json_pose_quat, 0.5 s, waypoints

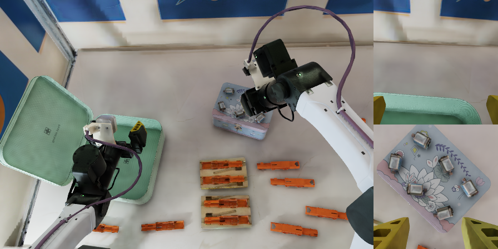R 427 -97 176, 39 19 -90, 44 -90 0, 45. L 362 271 166, 97 -12 -22, -9 -99 11, 93. Camera 11 7 856, 45 11 -89, 5 -99 -10
{"right": {"position": [0.427, -0.097, 0.176], "rotation": [0.051, -0.950, -0.219, -0.216], "gripper": 0.045}, "left": {"position": [0.362, 0.271, 0.166], "rotation": [0.072, 0.782, -0.002, 0.619], "gripper": 0.093}}

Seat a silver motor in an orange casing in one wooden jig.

{"right": {"position": [0.463, -0.004, 0.124], "rotation": [0.028, -0.968, -0.126, -0.214], "gripper": 0.049}}
